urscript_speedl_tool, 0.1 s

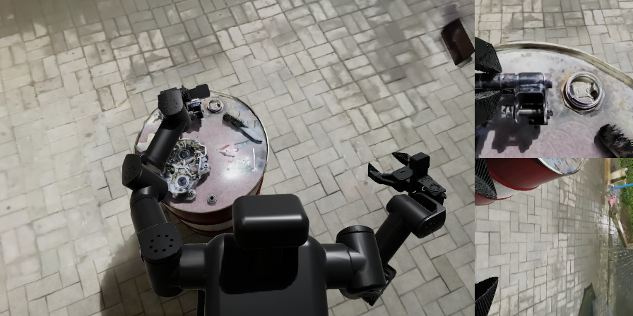R 495 1085 400, -31 57 76, 92 -1 38, 95. L -239 1211 679, -2 93 37, 27 36 -89, 20. Camera 1298, -1 94 34, 100 1 0

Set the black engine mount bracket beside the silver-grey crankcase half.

speedl(in_tool([0.000, 0.000, 0.000, 0.00, 0.00, 0.00]), a=5) # right
rq_move(0) # right
speedl(in_tool([0.128, 0.077, -0.089, -0.06, 0.33, 0.83]), a=5) # left
rq_move(255) # left
